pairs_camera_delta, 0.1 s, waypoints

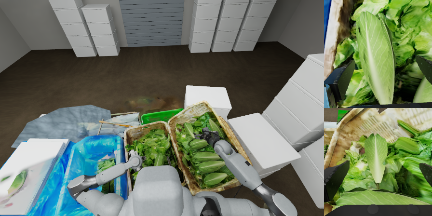R 309 197 1146, -23 -16 96, 95 -24 19, 100. L -199 467 1191, -7 38 92, 87 -42 24, 86. Camera 1616, -2 -68 -73

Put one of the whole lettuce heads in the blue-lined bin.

L: position x=+0 y=+3 z=+4 rotation rx=-3.0 ry=-1.5 rz=-2.7 grip=-1
